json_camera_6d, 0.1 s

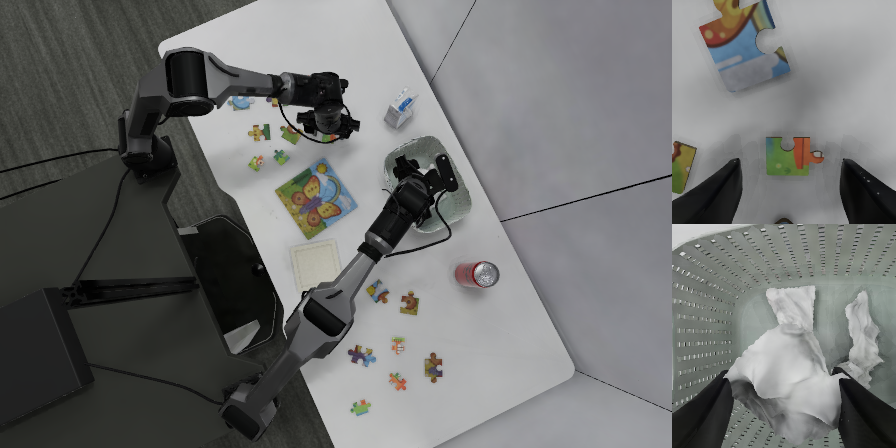R 183 -97 953, 27 -26 93, 43 89 13, 57. L -17 -225 1030, 1 12 99, 99 14 -2, 57. Camera 1032, 1 -12 -99
{"right": {"position": [0.183, -0.097, 0.953], "rotation": [0.864, -0.363, -0.350, 0.428, 0.895, 0.128], "gripper": 0.057}, "left": {"position": [-0.017, -0.225, 1.030], "rotation": [0.142, -0.983, 0.119, 0.990, 0.140, -0.022], "gripper": 0.057}}

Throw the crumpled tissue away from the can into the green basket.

{"right": {"position": [0.183, -0.096, 0.953], "rotation": [0.863, -0.360, -0.354, 0.426, 0.896, 0.125], "gripper": 0.054}, "left": {"position": [-0.017, -0.224, 1.030], "rotation": [0.141, -0.983, 0.119, 0.990, 0.140, -0.023], "gripper": 0.057}}
